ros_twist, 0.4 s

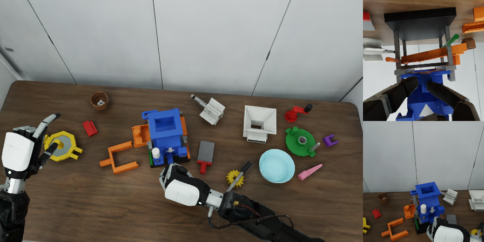R 371 -7 133, 90 26 -34, -25 96 9, 11, tips 0 140 178, -5 167 173, -16 123 108, -30 128 112, -51 130 118. L 405 318 247, 66 -47 -59, 54 -26 80, 90, tips 55 105 170, 52 217 160, 39 129 100, 54 131 101, 76 130 103. Camera 102 -56 1005, 44 4 -90, 8 -100 0

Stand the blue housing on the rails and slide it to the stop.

right_twist: {linear: {x: 0.055, y: 0.013, z: 0.000}, angular: {x: 0.00, y: 0.00, z: 0.00}}
right_gripper: {position: 0.010}
right_thumb: {thumb_x: 0.000, thumb_y: 0.000, thumb_z: 0.000}
right_index: {index_x: 0.000, index_y: 0.000, index_z: 0.000}
right_middle: {middle_x: 0.000, middle_y: 0.000, middle_z: 0.000}
right_ring: {ring_x: 0.000, ring_y: 0.000, ring_z: 0.000}
right_little: {little_x: 0.000, little_y: 0.000, little_z: 0.000}
left_twist: {linear: {x: 0.000, y: 0.000, z: 0.000}, angular: {x: 0.00, y: 0.00, z: 0.00}}
left_gripper: {position: 0.096}
left_thumb: {thumb_x: 0.000, thumb_y: 0.000, thumb_z: 0.000}
left_index: {index_x: 0.000, index_y: 0.000, index_z: 0.000}
left_middle: {middle_x: 0.000, middle_y: 0.000, middle_z: 0.000}
left_ring: {ring_x: 0.000, ring_y: 0.000, ring_z: 0.000}
left_little: {little_x: 0.000, little_y: 0.000, little_z: 0.000}
